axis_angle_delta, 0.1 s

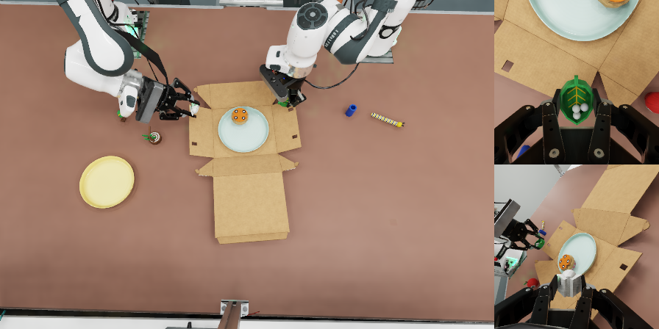R 388 -154 142, 1 79 -62, 61 -49 -62, 41. L 320 152 97, 0 -5 -100, -83 -55 3, 47. Camera 838 29 927, -32 -1 -95, -2 100 0

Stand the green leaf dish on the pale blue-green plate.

right gripper: 2.7
left position: 2.3 -2.6 -0.7; rotation: 0.18 0.02 0.98 14.2; gripper: 3.3
